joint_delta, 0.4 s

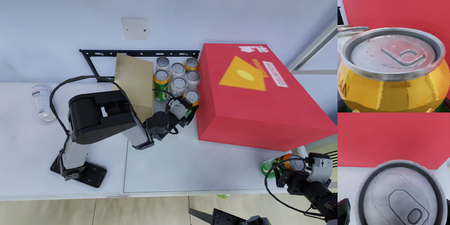R joints -44 56 36 -42 -40 -48, 232 -384 131, 71 21 -67, 26 -96 -3, 91. L joints -49 120 39 81 -24 4, 366 -4 112, 91 -42 -1, -42 -91 -7, 66. Camera 7 0 693, 44 9 -89, 32 -95 6

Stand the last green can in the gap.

R505497497518512510450 L500541505495502502464
